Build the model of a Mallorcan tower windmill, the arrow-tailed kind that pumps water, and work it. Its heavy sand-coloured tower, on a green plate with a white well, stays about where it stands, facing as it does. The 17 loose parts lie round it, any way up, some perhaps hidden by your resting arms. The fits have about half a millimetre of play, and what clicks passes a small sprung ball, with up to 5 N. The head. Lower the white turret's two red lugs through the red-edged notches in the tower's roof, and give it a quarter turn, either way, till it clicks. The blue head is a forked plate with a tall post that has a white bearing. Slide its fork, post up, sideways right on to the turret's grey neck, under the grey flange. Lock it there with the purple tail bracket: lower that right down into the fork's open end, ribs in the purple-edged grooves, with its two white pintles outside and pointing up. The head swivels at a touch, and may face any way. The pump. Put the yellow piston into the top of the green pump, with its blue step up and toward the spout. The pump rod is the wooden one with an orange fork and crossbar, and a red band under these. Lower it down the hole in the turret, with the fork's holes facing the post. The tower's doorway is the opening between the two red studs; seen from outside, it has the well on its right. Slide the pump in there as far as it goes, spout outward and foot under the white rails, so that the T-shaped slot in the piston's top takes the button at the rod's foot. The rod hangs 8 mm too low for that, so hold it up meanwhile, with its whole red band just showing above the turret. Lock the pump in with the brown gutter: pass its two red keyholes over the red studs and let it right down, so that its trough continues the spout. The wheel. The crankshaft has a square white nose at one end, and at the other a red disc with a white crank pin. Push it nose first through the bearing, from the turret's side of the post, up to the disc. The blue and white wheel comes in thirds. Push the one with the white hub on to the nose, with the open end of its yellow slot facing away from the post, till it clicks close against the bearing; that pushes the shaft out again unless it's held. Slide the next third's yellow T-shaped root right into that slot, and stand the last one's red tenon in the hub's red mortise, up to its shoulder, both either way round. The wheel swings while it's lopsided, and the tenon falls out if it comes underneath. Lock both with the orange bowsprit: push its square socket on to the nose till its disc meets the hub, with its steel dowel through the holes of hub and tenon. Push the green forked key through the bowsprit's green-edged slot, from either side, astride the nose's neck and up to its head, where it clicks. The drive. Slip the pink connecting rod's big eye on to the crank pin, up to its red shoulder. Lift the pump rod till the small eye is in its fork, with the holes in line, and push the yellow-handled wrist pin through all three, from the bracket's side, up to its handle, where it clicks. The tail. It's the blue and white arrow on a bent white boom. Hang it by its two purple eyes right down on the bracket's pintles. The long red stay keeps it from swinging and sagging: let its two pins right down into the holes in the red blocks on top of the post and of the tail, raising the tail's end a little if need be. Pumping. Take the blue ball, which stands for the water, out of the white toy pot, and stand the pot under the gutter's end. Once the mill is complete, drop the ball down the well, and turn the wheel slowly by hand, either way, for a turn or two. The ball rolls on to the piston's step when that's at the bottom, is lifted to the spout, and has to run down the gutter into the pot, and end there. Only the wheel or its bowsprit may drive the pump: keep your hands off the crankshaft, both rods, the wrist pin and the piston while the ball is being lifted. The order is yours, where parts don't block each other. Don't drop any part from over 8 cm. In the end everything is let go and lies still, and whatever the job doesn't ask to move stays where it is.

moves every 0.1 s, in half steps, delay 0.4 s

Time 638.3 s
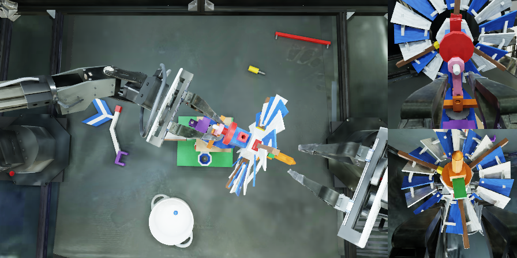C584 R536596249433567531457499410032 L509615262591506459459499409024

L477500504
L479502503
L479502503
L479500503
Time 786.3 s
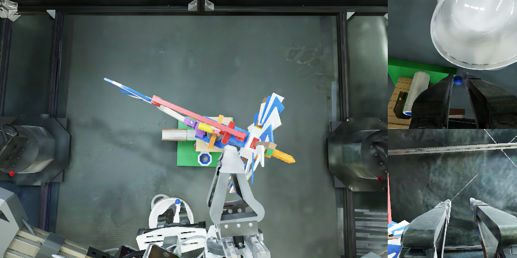C584 R506571254487500599503400500022 L488655220503589545402510486010

L543454553542508506490
L543454553542508506490
L541454550539508506490
L535458544535508504490
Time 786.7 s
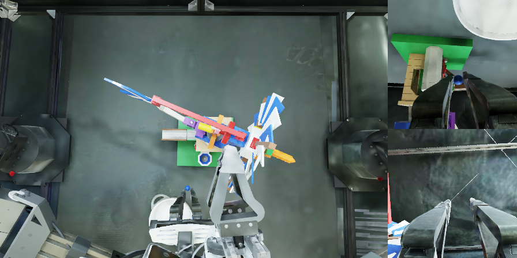C584 R506571254487500599503400500022 L494650230499575566400505493010

L530462535528506502490
L519474528517504498490
L511484522507502496490
L507488520
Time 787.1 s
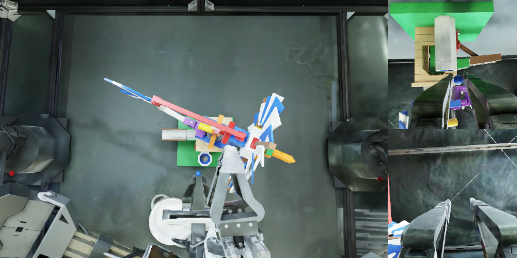C584 R506571254487500599503400500022 L500646239499557582400499499010

L505490512
L504488510
L504488510
L503488513
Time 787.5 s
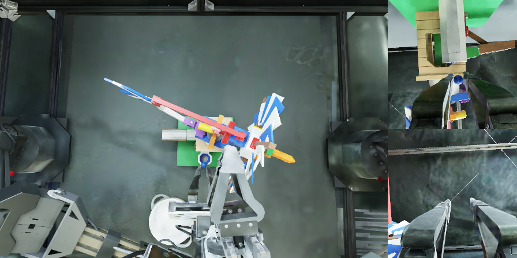C584 R506571254487500599503400500022 L502645244499551586400498500010

L503486516500500494490
L503484513502500493490
L502480509502500493490
L503478503499500493490
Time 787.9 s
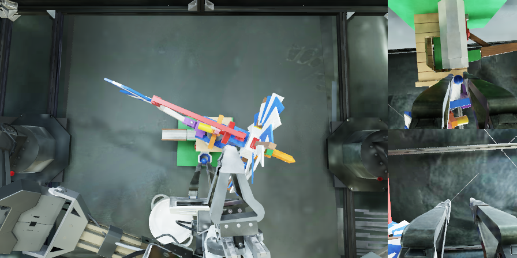C584 R506571254487500599503400500022 L503647246499551586400497501010

L503478500498500494491
L503476500498500494490
L501476502
L502478499
